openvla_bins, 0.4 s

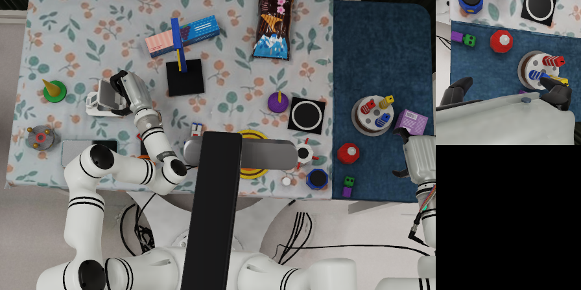R 431 15 1286, -28 -6 96, -2 -100 -7, 86, tips -2 50 131, -2 152 138, -12 91 82, -30 90 78, -49 95 76. L -275 -131 1426, -68 10 73, 4 -98 18, 69, tips 15 54 135, 17 140 143, 22 87 83, 39 88 76, 57 95 71. Camera 1449, 0 -20 -98

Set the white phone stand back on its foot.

128 128 128 128 128 128 223 128 128 128 128 128 128 128 128 128 128 128 128 128 128 128 129 130 135 127 126 129 60 128 128 128 128 128 128 128 128 128 128 128 128 128 128 128
